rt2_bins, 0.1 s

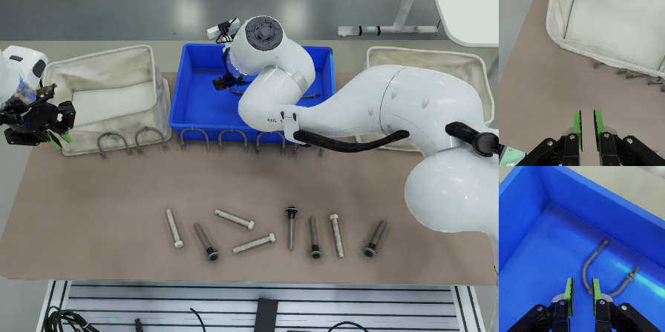R 710 77 52, 45 25 -86, 52 -86 2, 25. L 438 412 188, 20 1 -98, 48 -87 9, 17. Camera -1 0 853, 49 3 -87, 2 -100 -2

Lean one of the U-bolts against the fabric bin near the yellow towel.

0 130 128 126 128 129 129 182 128 128 128 128 128 128 204
